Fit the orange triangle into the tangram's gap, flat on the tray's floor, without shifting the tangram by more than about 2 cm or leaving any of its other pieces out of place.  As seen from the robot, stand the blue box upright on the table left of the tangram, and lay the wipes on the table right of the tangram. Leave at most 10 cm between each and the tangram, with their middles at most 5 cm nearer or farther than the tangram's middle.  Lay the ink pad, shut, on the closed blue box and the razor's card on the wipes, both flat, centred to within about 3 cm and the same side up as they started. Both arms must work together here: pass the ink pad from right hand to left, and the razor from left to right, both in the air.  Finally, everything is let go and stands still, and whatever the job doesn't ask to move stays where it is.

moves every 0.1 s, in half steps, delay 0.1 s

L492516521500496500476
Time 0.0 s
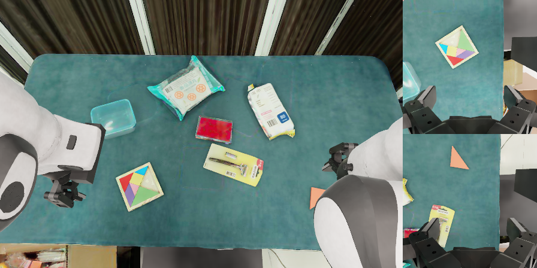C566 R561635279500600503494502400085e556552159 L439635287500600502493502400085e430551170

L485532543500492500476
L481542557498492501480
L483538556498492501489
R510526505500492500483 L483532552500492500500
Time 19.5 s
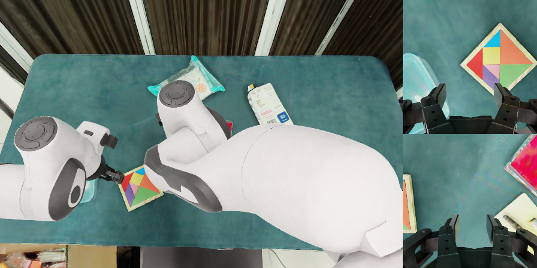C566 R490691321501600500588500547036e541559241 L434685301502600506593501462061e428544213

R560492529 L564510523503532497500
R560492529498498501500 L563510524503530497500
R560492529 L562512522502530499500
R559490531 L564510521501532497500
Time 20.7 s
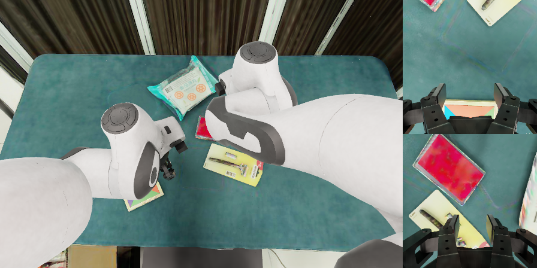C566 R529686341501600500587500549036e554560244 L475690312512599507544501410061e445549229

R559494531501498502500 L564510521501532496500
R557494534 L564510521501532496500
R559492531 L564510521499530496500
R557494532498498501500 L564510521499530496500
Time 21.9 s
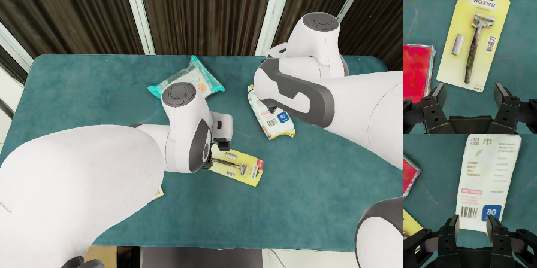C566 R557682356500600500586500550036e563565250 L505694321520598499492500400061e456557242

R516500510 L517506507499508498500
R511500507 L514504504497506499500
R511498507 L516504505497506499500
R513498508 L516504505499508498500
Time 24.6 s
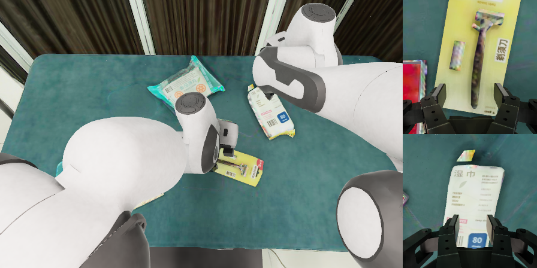C566 R554686372496600507587500550036e563575260 L509709323520598497484500401058e462566252

R467518559506504504500 L500500500500500500460
R467516559506502504500 L500500500500500500460
R469514559508502504500 L500500500500500500461
R471514558508504504500 L500500500500500500467
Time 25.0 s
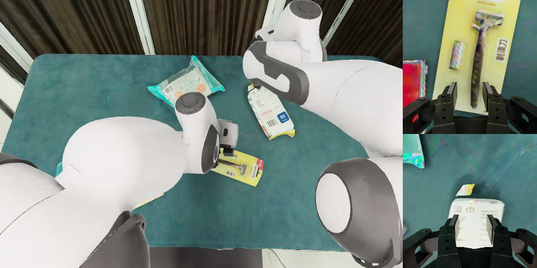C566 R547690384493599512588500548036e561585266 L509709323520598497484500401033e462566252

R470520556508504504500 L500500500500500500467
R471522554506502504500 L500500500500500500467
R485514532
R495520516
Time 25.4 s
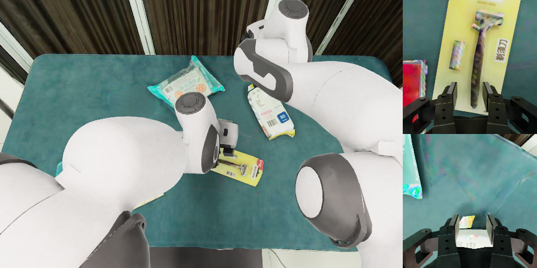C566 R542695394491598517588500547036e559595271 L509709323520598497484500401033e462566252

R499526504
R496536508
R498520507
R501510504
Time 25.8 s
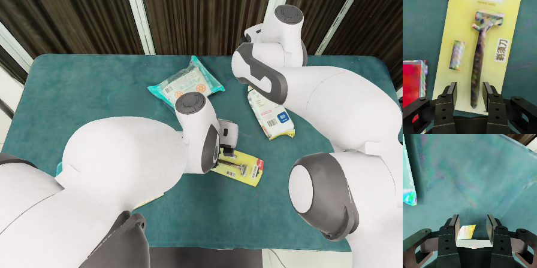C566 R541701395490598517588501547036e559600273 L509709323520598497484500401033e462566252

R504508501
R504516499
R503516501
R501512502
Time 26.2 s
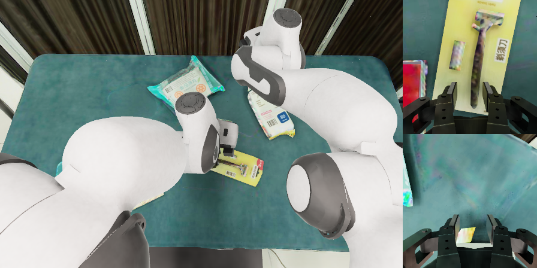C566 R541704395491598516588501547036e559602274 L509709323520598497484500401033e462566252

R501512502
R503514501
R503508503
R503502503
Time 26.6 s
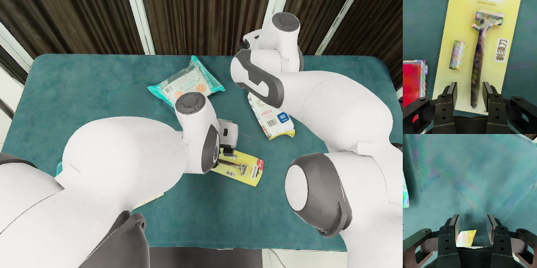C566 R541706395491598516588501547036e559603274 L509709323520598497484500401033e462566252

R503496501
hold
hold
R508498487502500499500 L495470497
R515496476 L490440495500498500490
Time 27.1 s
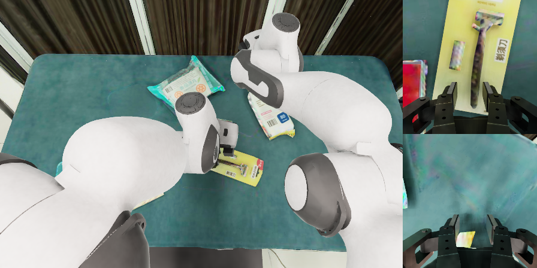C566 R542706395491598517588500547036e559602274 L509708323521598497485500401033e461564250

R518496471 L485428492
R524496471500508500500 L467452483500492500490
R528500470500514500500 L452476476500488500490
R541500470500522500500 L441484469500486500490
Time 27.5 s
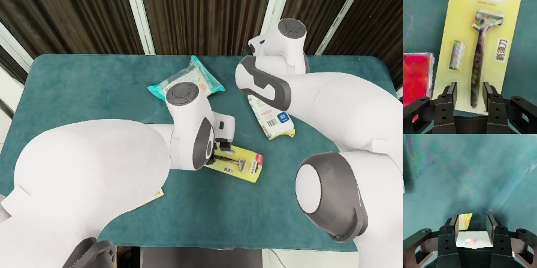C566 R547706389492598518591500542036e561595271 L503697320521598498490500400033e456558243

R548500472501530502500 L443478473500486500490
R550498473502532499500 L443484473500486500490
R545500470500530500500 L443486473500486500490
R539498466500530500500 L440486471499486498490
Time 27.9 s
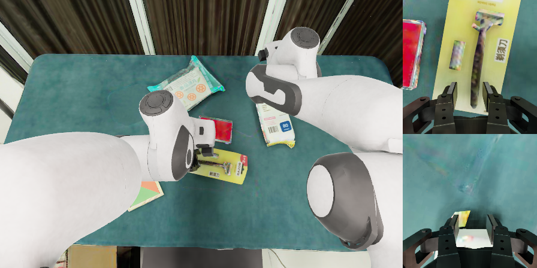C566 R557706384496598520598500521036e563589269 L490694315520598500501500400033e450553237

R541498465500532500500 L443484473501486497490
R539500458500532500500 L443484473502486499490
R534500455500532500500 L444484472500486500490
R531500452500532500500 L443484473500486500490
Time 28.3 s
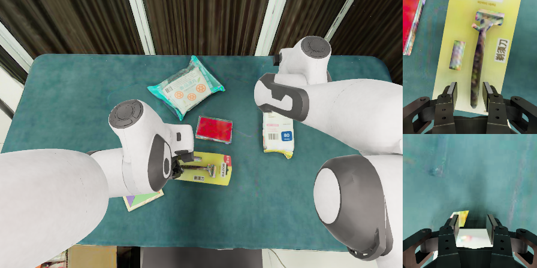C566 R566706375501598520600500494036e562582265 L476690309521598503513500401033e443548229

R529500448500530500500 L441486473500486500490
R524500444500530500500 L442486471500486500490
R520498441500532500500 L444484470500486500490
R511498437500532500500 L443484473500486500490
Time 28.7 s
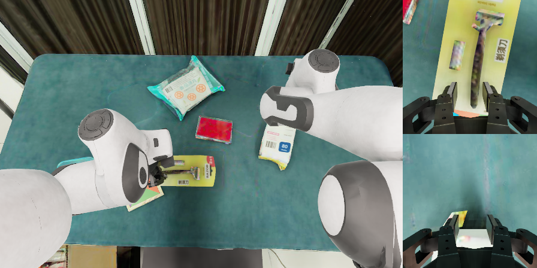C566 R571706365505598519596500473036e560576261 L466688304520598505523500403033e439546222

R506498435500530500500 L440486471500486500490
R500500430500530500500 L465492484500492500490
R498500429500530500500 L492496494
R491500429501530497500 L509500501
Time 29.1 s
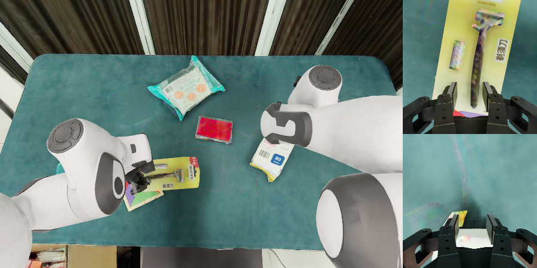C566 R572706351509598517588500452036e556570255 L458686301520598506529500404033e435545216

R488500430501528497500
R480500433500528500500
R480498433500528500500
R479498435500528500500
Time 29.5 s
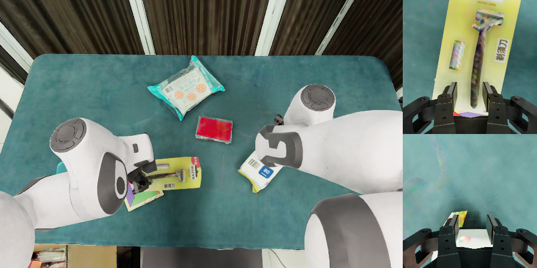C566 R569706337513598515575500434036e550564249 L458686301520598506529500404033e435545216

R472500435500528500500
R467500437500528500500
R468498441500528500500
R462498441499526498500
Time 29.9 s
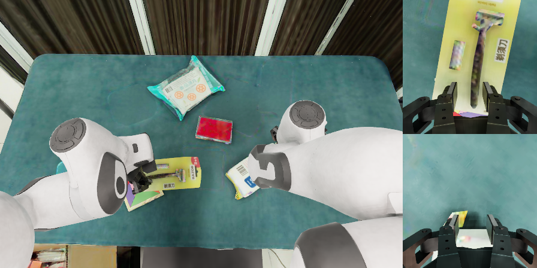C566 R563706325516598512559500419036e544560243 L458686301520598506529500404033e435545216

R460500444499526498500
R453500448500526500500
R452498450500524500500
R450498456500522500500
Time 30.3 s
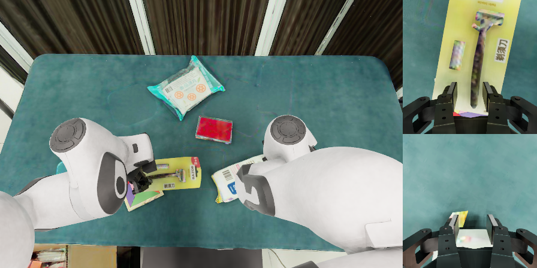C566 R554706314518598509543500409036e538558237 L458686301520598506529500404033e435545216

R444498459500520500500
R441500467500516500500
R440498471499516498500
R442498477499512498500
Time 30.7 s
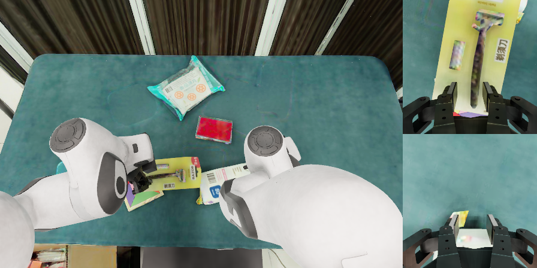C566 R542706307519598507530501405036e534556232 L458686301520598506529500404033e435545216

R443498481500508500500
R451500487500508500500
R452500488498506501500
R475482495
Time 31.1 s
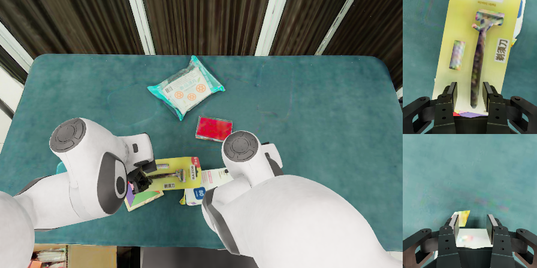C566 R530705303519598505525500403036e532555228 L458686301520598506529500404033e435545216

R503464501
R507440502500502500528
R489432497499504503528
R475444494499504503524
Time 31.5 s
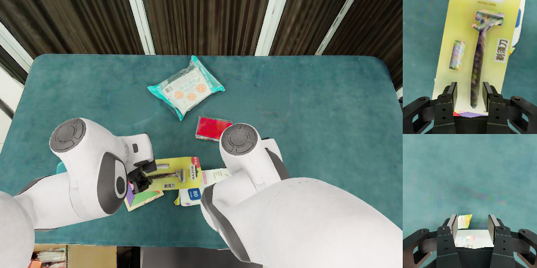C566 R530695304518598505523501403048e537552224 L458686301520598506529500404033e435545216

R467460496497506505515
R455468498498510507507
R436468496497512509500
R436468498497510509500
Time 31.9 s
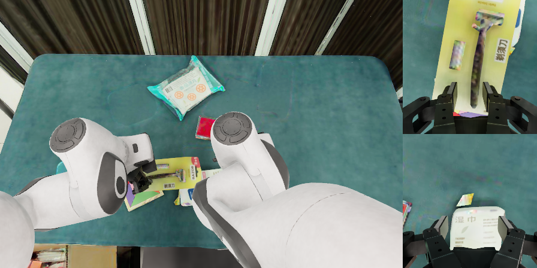C566 R519686304512599503516501401064e542548219 L458686301520598506529500404033e435545216

R442470498497510509500
R441470499499512511500
R437468495499512511500
R440468497497510509500
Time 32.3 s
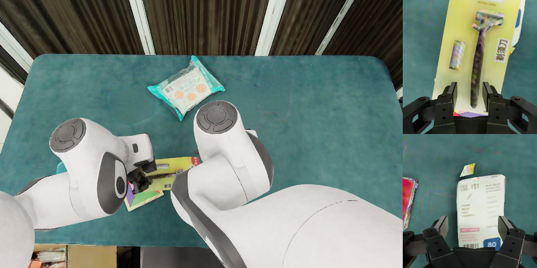C566 R507681304505600502509501400064e543548217 L458686301520598506529500404033e435545216

R467482496497506505500
R470484499499506504500
R468486498500508506500
R457478497500506506500
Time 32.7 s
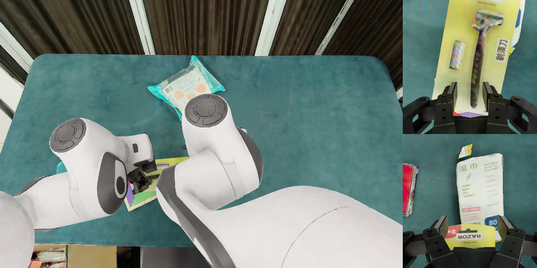C566 R500677303501600501503501400064e543547216 L458686301520598506529500404033e435545216

R478488497
R487492498499504503500
R485492499499504504500
R479488499
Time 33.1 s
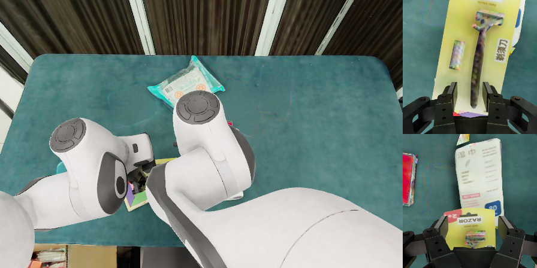C566 R495674303498600501501501400064e543547216 L458686301520598506529500404033e435545216

R482492497499502503500
R487492498
R487492500499504503500
R485492499
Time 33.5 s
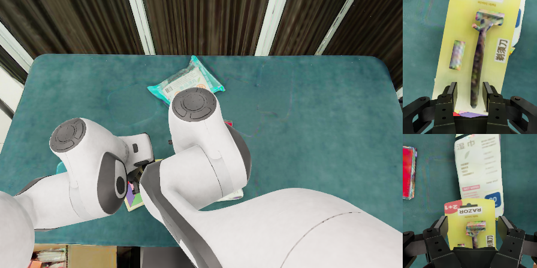C566 R492673303496600500499500400064e543547215 L458686301520598506529500404032e435545216

R487494498501502502500
R493496498
hold
hold
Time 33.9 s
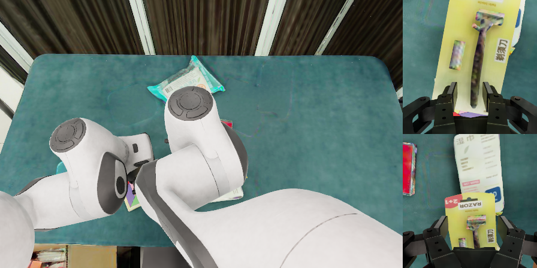C566 R491672303496600501498501400064e542548216 L458686301520598506529500404032e435545216

hold
R484522497499502511500
R472540497500502519500
R479538499501500515500
R484530501499500511500
R481520500499502511500
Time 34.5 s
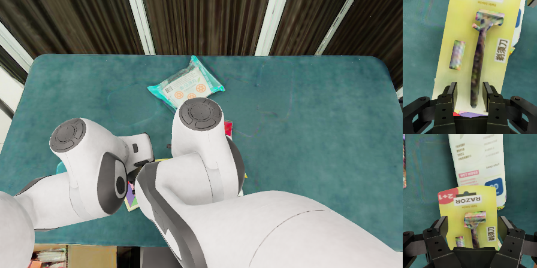C566 R486678302486599500497500400064e538549217 L458686301520598506529500404032e435545216

R484528501499502511500
R487524500500500506500
R490516501
R495512504
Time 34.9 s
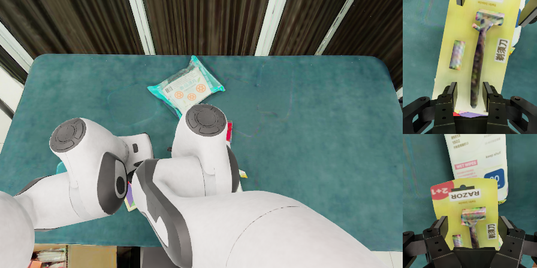C566 R484683302480598500496499400064e535550219 L458686301520598506529500404032e435545216

R497516503
R494516502
R494516502
R494516502
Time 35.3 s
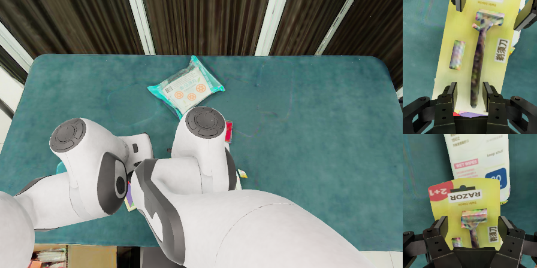C566 R483686302480598500496499400064e533551220 L458686301520598506529500404032e435545216

R496510501
R499504503501500502460
R501500502501500502460
R498500501501500502460
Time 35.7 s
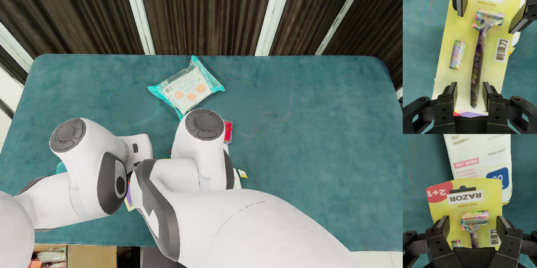C566 R483687302480598500496500400050e532552221 L458686301520598506529500404032e435545216

R497500499500500500460
R498500501500500500460
R500500500500500500462
R500500500500500500462
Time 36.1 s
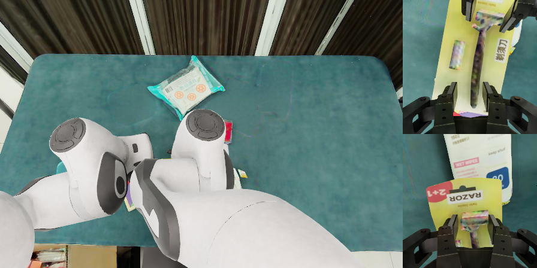C566 R483687302480598501496500400038e532552221 L458686301520598506529500404032e435545216

R500500500500500500462
hold
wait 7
L500500500500500500532
L500498500500500500532
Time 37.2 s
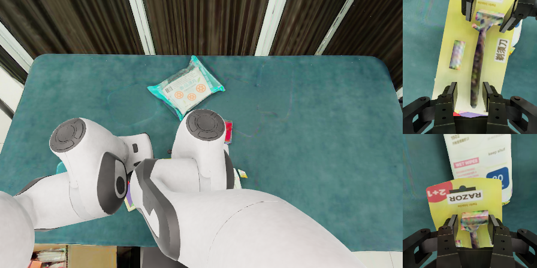C566 R483687302479598501496500400038e532552221 L458686301520598506529500404036e435545216

L500498500500500500532
L498498501500500500524
L493490498500500500515
L489480499500500500506
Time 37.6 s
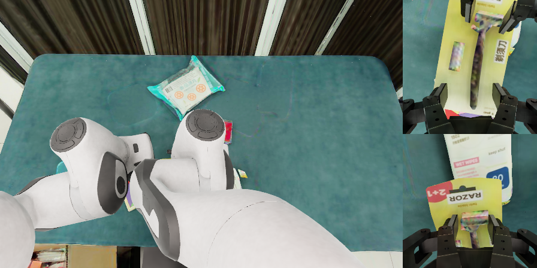C566 R483687302479598501496500400038e532552221 L459686301520598506528500404064e434544214

L476464497
L465458497
R526504496500498500490 L448470502497500511500
R550510492 L438488510493500523500
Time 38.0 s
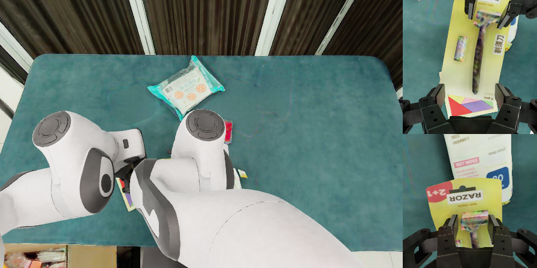C566 R486688302480598500497500400038e534551221 L450678301516599505528500404064e432544210

R566512491500496500490 L436496517491498530500
R560510491 L439492518491498530500
R554510491 L461494509495500516500
R556512490503496501490 L486498502
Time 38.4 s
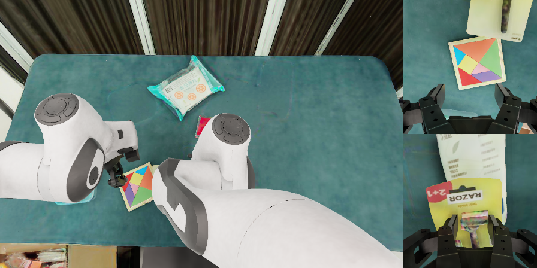C566 R497690300480598500498499400038e537550220 L441677304500600500528500404064e432544210

R534506493
R528504495
R528506495
R538508494
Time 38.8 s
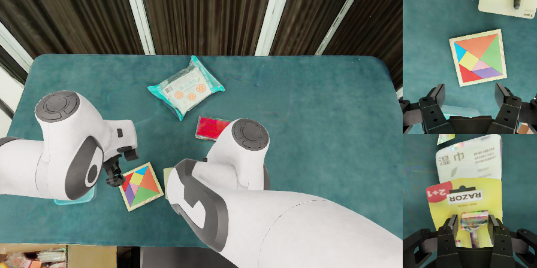C566 R505692299480598500500500400038e540549220 L441677304501600500528500404064e432544210

R524504496
R512504498
R512508498500498500490
R516510499
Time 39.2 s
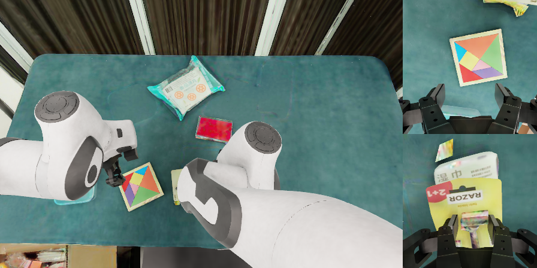C566 R509693298480598500500500400038e541549220 L441677304501600500528500404064e432544210

R513510500
R510510499
R512510498
R513508500
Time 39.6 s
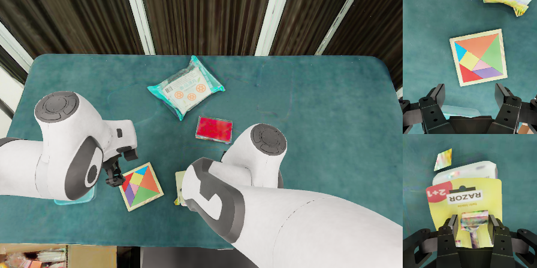C566 R512694298480598500500500400038e541549221 L441677304501600500529500404064e432544210

R506504500
hold
hold
hold
